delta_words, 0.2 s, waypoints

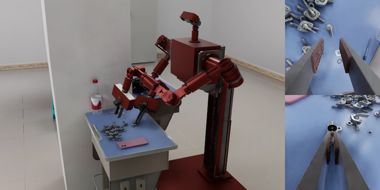R -31 812 1757, -44 58 -68, -84 0 55, 5. L -148 762 1750, -28 94 22, -58 -34 74, 26. Camera 830, 0 34 94, 100 0 0

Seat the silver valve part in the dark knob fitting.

R tipaway 0 close 3 L left 14 down 7 away 8 ccw 9 tipleft 1 close 1
